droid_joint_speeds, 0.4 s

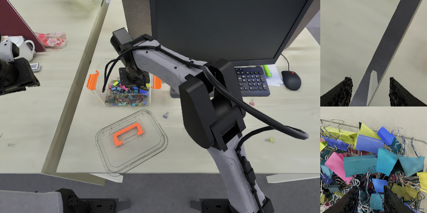R joints 37 136 119 -51 0 25, 438 104 66, 29 22 -93, 23 -96 -16, 28. L joints 25 92 84 -58 0 0, 340 393 190, 36 17 -91, 42 -91 0, 40. Camera 45 -9 564, 50 1 -86, 0 -100 -1

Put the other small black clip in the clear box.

[-0.02, -0.57, -0.49, 0.18, -0.03, -0.03, 0.71, 0.00, 0.00, 0.00, 0.00, 0.00, 0.00, 0.59]
